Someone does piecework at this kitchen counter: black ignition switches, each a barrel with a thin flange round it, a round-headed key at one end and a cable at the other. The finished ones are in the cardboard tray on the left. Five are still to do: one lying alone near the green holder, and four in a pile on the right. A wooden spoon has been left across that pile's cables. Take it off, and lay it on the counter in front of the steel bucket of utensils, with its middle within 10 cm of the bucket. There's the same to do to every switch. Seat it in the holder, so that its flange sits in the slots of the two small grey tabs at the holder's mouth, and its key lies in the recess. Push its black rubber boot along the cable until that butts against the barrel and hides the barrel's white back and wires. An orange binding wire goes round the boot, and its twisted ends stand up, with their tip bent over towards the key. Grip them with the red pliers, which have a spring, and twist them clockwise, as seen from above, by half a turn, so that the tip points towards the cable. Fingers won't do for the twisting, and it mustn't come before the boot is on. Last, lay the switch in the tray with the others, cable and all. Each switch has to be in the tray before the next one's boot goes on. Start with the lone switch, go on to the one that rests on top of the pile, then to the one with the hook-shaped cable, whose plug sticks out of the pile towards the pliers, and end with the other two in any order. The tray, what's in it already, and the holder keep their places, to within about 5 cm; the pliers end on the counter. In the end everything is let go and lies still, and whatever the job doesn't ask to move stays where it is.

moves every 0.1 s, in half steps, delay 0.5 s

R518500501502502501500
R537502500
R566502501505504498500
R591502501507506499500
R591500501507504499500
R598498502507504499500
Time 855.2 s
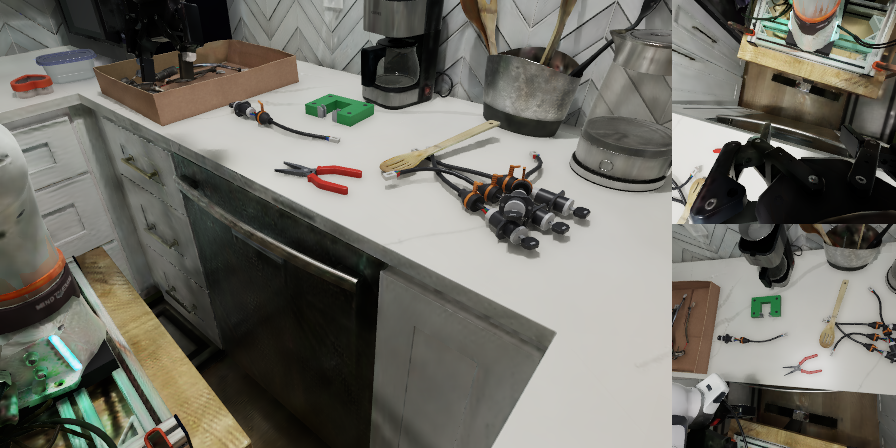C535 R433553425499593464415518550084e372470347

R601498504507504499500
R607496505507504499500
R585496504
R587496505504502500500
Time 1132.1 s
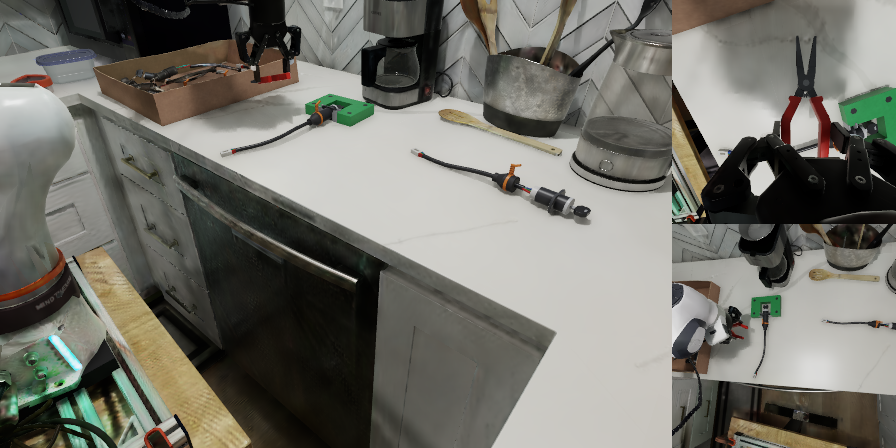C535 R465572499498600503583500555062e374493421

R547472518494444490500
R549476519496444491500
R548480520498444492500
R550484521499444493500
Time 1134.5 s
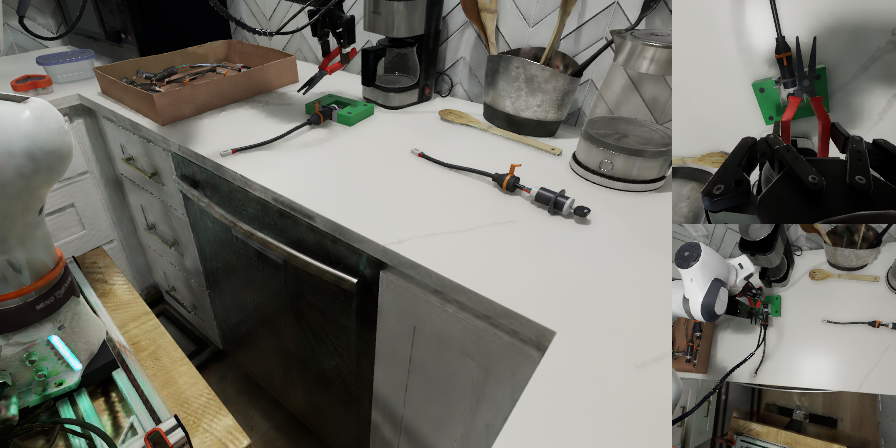C535 R501566512510599510434499575062e405494423

R518512505501488494500
R516508504501492494500
R515504502498496495500
R512504502498496495500
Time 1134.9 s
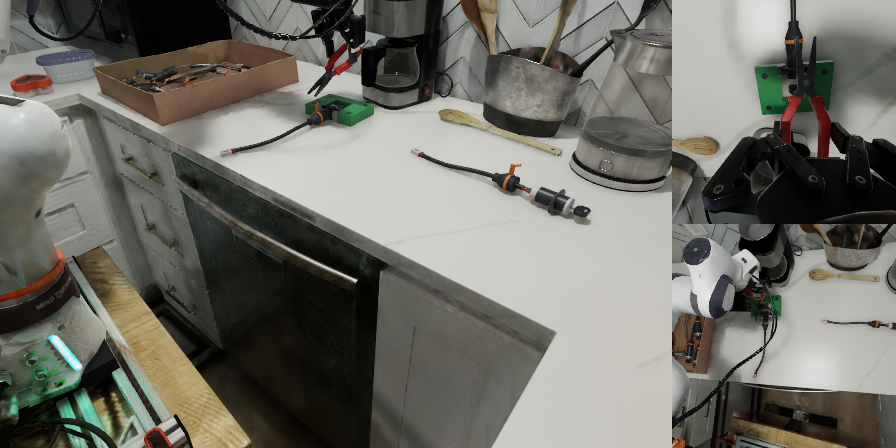C535 R503567513508599513426498567062e408495423

R512504502
R513504501
R513502501
R512502500
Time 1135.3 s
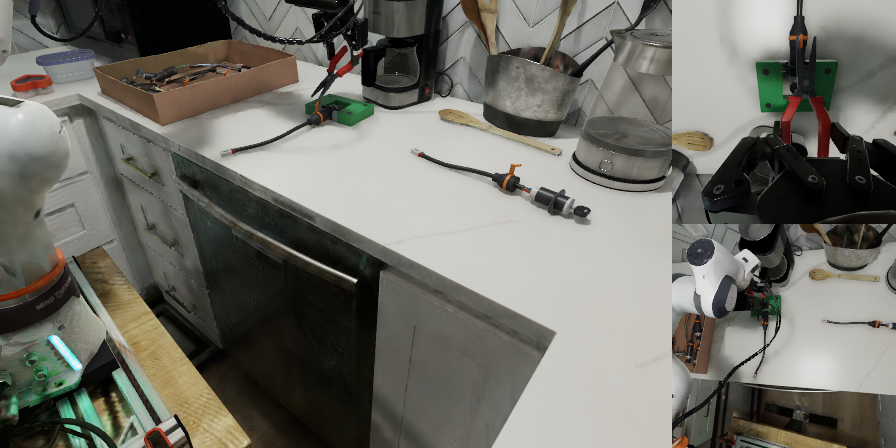C535 R504568514508599513424498565062e409495423

R506502501
R503502502
hold
hold
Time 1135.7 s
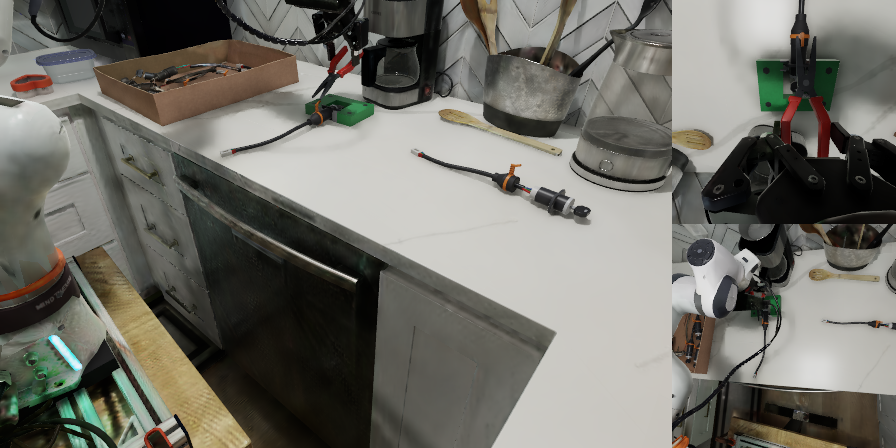C535 R505568514509599513423499564062e409495423

hold
hold
R498514496
R491524492
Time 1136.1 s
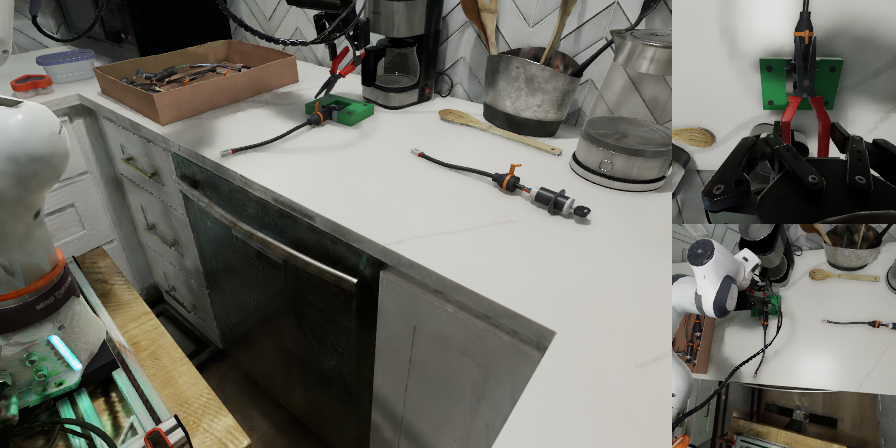C535 R505568514510599513423500563062e409495423

R485530487
R479532481
R478524483
R479512484
R483502486
R486498485
R487496486502500501460
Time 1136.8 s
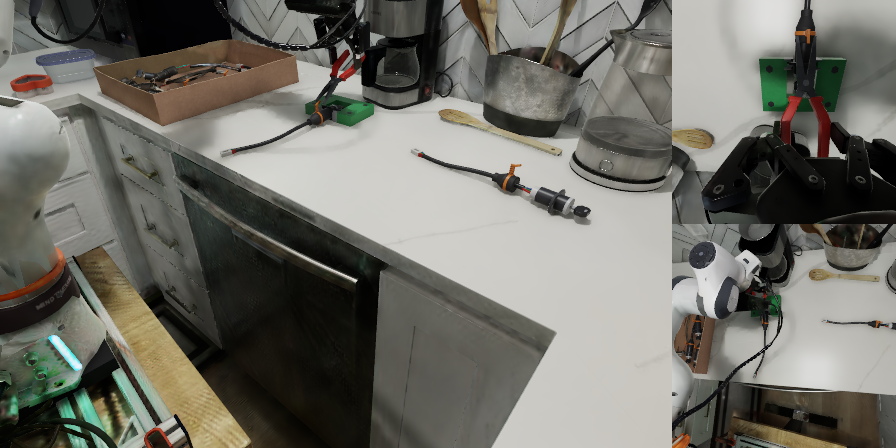C535 R505572514511599513423500564062e409495423

R487496486502500501460
R487494486501500503460
R489496487501500503460
R491498488501500503460
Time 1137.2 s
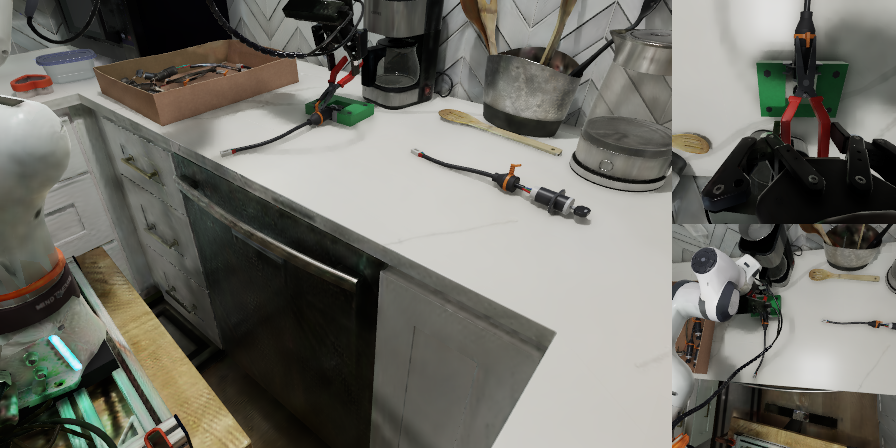C535 R504574514511599512423501564062e408495424

R492500491501500503460
R492502493498500503460
R494504494
R495506497
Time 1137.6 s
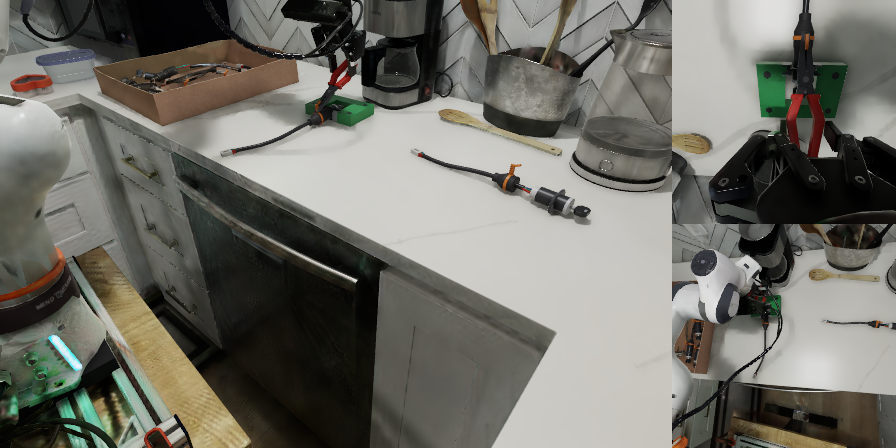C535 R504573513512598513423501564048e407494423

R495508497
R495506497
R501508494498508503490
R509510492498516503490
